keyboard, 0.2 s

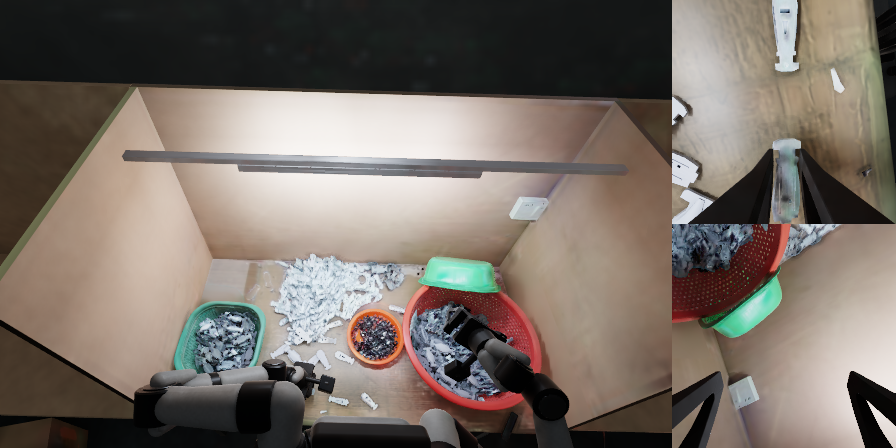R 332 817 366, 0 64 77, -85 -41 34, 89. L -58 1194 305, 29 95 -7, -24 0 -97, 18. Camera 1234, 2 77 63, 100 -2 0

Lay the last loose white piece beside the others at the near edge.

L> d5 f9 s15 e4 x18
